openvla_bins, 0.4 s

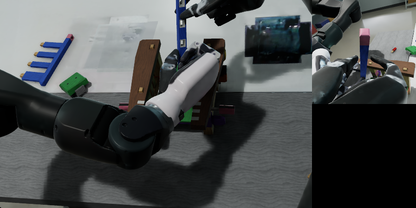R 42 -154 722, -83 56 6, -24 -45 86, 21, tips 3 91 172, 5 136 184, -7 91 119, -28 92 121, -46 95 119. L 46 -92 753, -26 -65 71, 96 -16 21, 13, tips 14 108 162, 16 147 169, 22 103 108, 41 105 108, 58 110 105. Camera 720, -19 -61 -77

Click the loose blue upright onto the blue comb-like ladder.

135 124 127 128 128 128 78 128 128 128 128 128 128 128 128 128 128 128 128 128 128 128 128 127 127 128 128 128 0 128 128 128 128 128 128 128 128 128 128 128 128 128 128 128
